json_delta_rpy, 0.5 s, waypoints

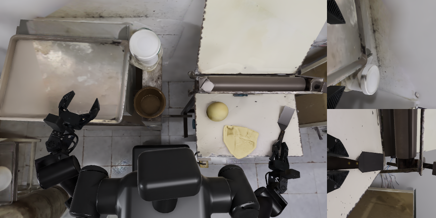R 143 -679 20, 90 -35 -25, -37 -93 0, 25. L 369 325 298, 92 -28 -28, -30 -95 -1, 103. Camera 158 11 1068, 18 -2 -98, -1 -100 2

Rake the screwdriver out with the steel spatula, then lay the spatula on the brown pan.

{"right": {"position": {"x": 1.1, "y": 0.8, "z": 29.1}, "rotation": {"roll": -0.5, "pitch": 0.0, "yaw": -0.2}, "grip": 0.00}}
